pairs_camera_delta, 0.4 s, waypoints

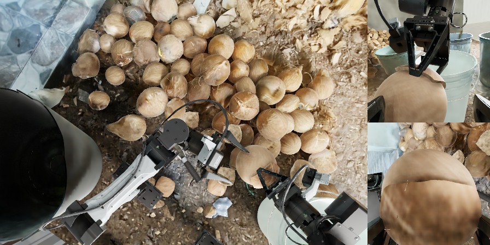R 219 148 609, -46 -53 71, 50 51 70, 81. L 134 110 595, 87 48 -10, -49 87 -3, 87. Camera 1099, 0 -16 -99

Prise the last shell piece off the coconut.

R: position x=-10 y=-5 z=-10 rotation rx=+2.8 ry=-4.2 rz=-1.6 grip=-14 | L: position x=+2 y=-3 z=+3 rotation rx=-1.2 ry=-0.9 rz=-0.8 grip=-1
